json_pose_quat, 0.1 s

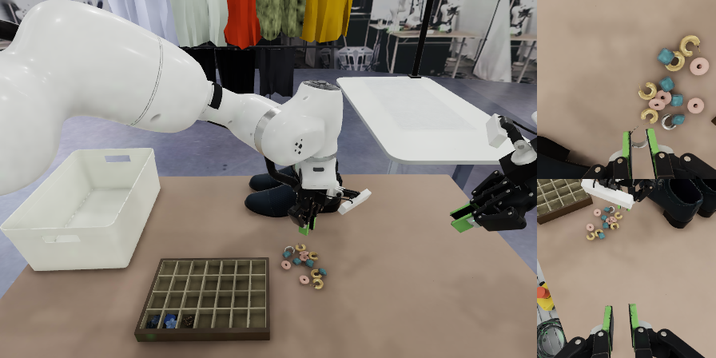R 310 -339 207, 22 53 -82, 92 -38 0, 22. L 446 -87 62, -1 1 -100, -75 66 1, 23. Camera -95 4 577, 82 0 -57, 0 -100 0
{"right": {"position": [0.310, -0.339, 0.207], "rotation": [0.167, -0.793, -0.529, -0.252], "gripper": 0.022}, "left": {"position": [0.446, -0.087, 0.062], "rotation": [0.003, 0.412, -0.911, -0.005], "gripper": 0.023}}

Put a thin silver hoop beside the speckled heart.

{"right": {"rotation": [0.167, -0.794, -0.528, -0.252]}, "left": {"position": [0.409, -0.052, 0.064], "rotation": [0.002, 0.380, -0.925, -0.005], "gripper": 0.000}}
